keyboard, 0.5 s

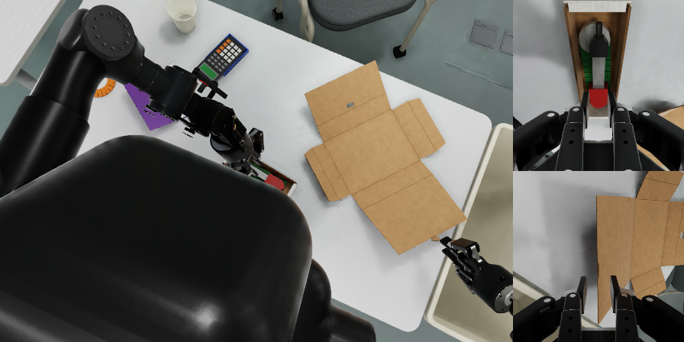R 426 922 -18, -26 80 53, -35 -59 72, 29. L -2 971 170, 36 90 -23, 52 1 85, 23. Camera 1047, 0 99 16, 100 0 0

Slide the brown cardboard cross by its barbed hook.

R> a3 f13 w8 x1 L> x1
